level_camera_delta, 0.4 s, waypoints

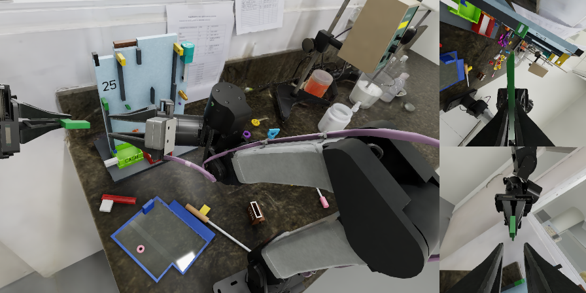R -111 321 301, -99 -6 -16, -4 -82 56, 25. L -202 330 306, 77 35 54, -4 -81 59, 6. Camera 597, 15 74 66, 98 -20 0

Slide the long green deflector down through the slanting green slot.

R458502499495503502499 L500500500501500500494
